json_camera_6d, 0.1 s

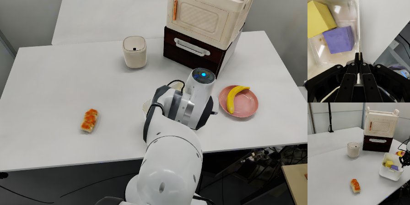R 137 95 937, -4 51 86, 58 71 -40, 3. Camera 944, -1 -56 -83
{"arm": {"position": [0.137, 0.095, 0.937], "rotation": [0.811, -0.488, 0.322, 0.584, 0.709, -0.395], "gripper": 0.003}}

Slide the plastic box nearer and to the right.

{"arm": {"position": [0.137, 0.095, 0.937], "rotation": [0.811, -0.489, 0.322, 0.585, 0.709, -0.395], "gripper": 0.000}}
